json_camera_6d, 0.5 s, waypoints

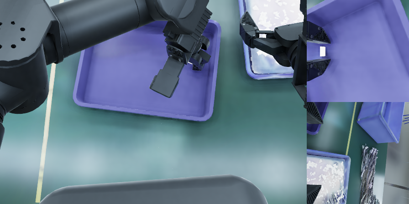R 238 -185 687, -9 -65 75, 99 -17 -3, 108. L 88 -101 879, 11 14 98, -88 -44 16, 33. Camera 853, -5 -23 -97
{"right": {"position": [0.238, -0.185, 0.687], "rotation": [-0.143, -0.739, -0.658, 0.986, -0.167, -0.025], "gripper": 0.108}, "left": {"position": [0.088, -0.101, 0.879], "rotation": [-0.454, 0.888, -0.077, -0.885, -0.439, 0.157], "gripper": 0.033}}

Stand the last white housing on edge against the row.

{"right": {"position": [0.238, -0.185, 0.687], "rotation": [-0.143, -0.739, -0.658, 0.986, -0.167, -0.025], "gripper": 0.108}, "left": {"position": [0.088, -0.102, 0.879], "rotation": [-0.461, 0.884, -0.075, -0.881, -0.446, 0.158], "gripper": 0.000}}
